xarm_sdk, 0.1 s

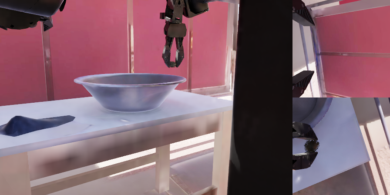R 517 -332 148, 20 -8 -98, -28 -96 2, 32. L 589 228 278, 95 -14 -27, -15 -99 0, 108. Camera -354 305 201, 85 -49 -18, -50 -87 0
right.set_servo_cartesian([516.5, -332.5, 147.8, 178.7, -12.3, -16.0])
right.set_gripper_position(256)
left.set_servo_cartesian([588.6, 227.9, 277.9, -179.4, -74.0, -9.0])
left.set_gripper_position(850)

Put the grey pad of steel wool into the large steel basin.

right.set_servo_cartesian([502.7, -261.7, 150.6, 180.0, -12.4, -15.9])
right.set_gripper_position(76)
